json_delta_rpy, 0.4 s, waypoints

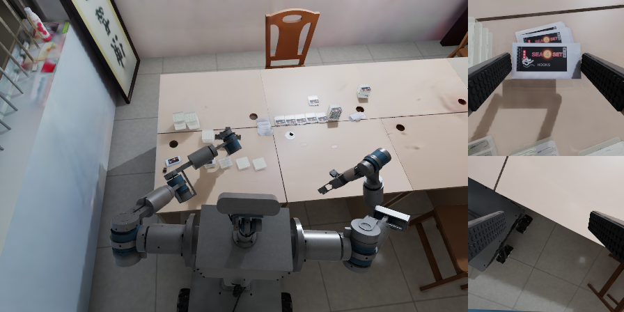R 341 -411 195, 22 4 -97, 57 -82 9, 93. L 690 83 44, 50 1 -87, 2 -100 0, 81. Camera -183 37 1388, 49 0 -87, 4 -100 2

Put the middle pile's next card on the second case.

{"right": {"position": {"x": 1.9, "y": 2.1, "z": 1.8}, "rotation": {"roll": 0.0, "pitch": -0.1, "yaw": 0.0}}, "left": {"position": {"x": -100.7, "y": 1.4, "z": 3.0}, "rotation": {"roll": 0.5, "pitch": -0.1, "yaw": 6.3}, "grip": 0.84}}
